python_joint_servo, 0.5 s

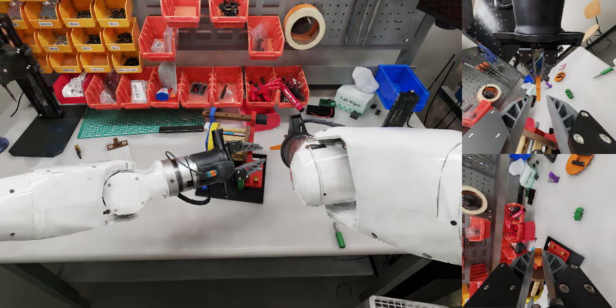R joints 75 -86 -64 -116 -98 -22 -2, 532 -49 215, 77 6 -64, -61 -25 -75, 11. L joints -41 -36 62 -111 -44 -29 11, 507 18 208, 50 -85 -14, -61 -24 -75, 22. Camera 85 38 672, 67 7 -74, 10 -99 0
right.servo_j([1.307, -1.499, -1.111, -2.030, -1.706, -0.392, -0.036])
right.gripper.move(0.011)
left.servo_j([-0.711, -0.633, 1.088, -1.941, -0.770, -0.503, 0.197])
left.gripper.move(0.022)

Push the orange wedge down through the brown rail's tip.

right.servo_j([1.292, -1.440, -1.055, -2.005, -1.472, -0.467, 0.050])
right.gripper.move(0.000)
left.servo_j([-1.089, -0.453, 1.290, -1.984, -0.747, -0.395, -0.180])
left.gripper.move(0.023)
